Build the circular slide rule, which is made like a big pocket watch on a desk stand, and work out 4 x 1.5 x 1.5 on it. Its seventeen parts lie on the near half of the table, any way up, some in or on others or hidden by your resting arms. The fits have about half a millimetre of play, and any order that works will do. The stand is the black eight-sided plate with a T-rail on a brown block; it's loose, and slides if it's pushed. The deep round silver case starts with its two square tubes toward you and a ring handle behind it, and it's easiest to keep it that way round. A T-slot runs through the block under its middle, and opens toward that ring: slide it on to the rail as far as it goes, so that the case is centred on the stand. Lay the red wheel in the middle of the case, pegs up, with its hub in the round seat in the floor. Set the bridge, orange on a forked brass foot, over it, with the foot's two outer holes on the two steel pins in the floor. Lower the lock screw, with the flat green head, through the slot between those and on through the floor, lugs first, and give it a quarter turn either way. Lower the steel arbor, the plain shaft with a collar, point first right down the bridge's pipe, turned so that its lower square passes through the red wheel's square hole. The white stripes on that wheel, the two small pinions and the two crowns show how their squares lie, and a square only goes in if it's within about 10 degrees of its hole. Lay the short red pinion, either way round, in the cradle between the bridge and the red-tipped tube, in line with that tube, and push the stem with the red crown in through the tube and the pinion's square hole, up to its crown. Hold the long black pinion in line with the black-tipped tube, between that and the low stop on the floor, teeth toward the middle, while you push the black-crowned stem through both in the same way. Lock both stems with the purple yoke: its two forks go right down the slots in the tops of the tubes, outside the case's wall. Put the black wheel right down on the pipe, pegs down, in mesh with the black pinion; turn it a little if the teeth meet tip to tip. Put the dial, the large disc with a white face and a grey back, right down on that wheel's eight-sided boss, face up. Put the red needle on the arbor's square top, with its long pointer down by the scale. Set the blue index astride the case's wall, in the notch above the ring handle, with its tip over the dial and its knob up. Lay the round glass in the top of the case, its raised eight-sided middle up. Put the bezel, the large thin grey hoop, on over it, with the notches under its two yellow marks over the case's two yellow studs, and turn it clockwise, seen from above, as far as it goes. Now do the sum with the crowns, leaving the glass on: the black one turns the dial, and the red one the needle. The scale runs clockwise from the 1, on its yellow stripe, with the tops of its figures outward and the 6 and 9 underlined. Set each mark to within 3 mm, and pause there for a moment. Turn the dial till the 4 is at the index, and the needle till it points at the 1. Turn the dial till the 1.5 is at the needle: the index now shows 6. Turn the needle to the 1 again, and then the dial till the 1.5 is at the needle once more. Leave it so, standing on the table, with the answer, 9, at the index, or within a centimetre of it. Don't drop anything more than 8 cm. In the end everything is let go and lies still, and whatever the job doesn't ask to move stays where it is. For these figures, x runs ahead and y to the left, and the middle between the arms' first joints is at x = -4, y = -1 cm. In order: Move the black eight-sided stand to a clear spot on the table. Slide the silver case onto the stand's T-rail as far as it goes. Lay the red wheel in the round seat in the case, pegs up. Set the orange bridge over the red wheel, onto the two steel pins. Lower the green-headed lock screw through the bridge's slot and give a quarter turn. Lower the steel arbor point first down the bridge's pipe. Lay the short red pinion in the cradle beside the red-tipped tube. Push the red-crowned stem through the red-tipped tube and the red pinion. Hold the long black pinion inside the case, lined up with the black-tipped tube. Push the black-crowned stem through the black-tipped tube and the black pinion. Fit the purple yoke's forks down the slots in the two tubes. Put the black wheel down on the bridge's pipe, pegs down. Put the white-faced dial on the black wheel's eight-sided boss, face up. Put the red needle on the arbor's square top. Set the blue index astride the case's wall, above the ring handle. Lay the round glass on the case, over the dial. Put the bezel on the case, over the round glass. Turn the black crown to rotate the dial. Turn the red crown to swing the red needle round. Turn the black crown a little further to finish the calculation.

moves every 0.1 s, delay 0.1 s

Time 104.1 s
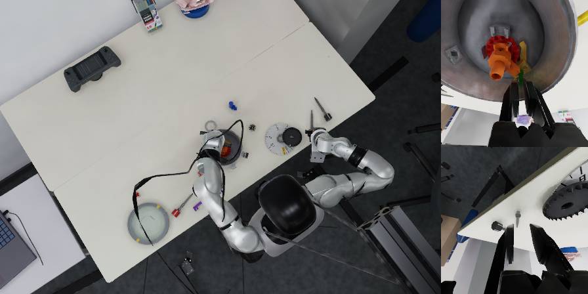C579 R581847335500589545400498504024e617795290 L493841328508596527403501523007e488777278

L500500500500515501494
L500500500500508500494
hold
hold
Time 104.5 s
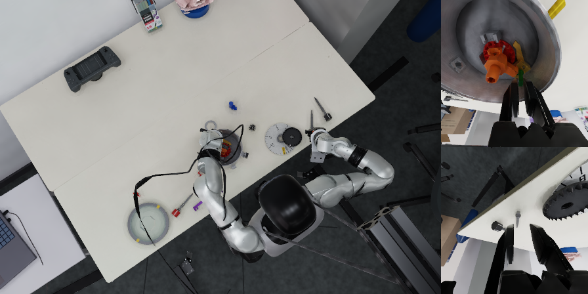C579 R581847335500589545400498504024e617795290 L493841328511596526407501536007e489777278

hold
hold
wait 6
L500500500500500500514
hold
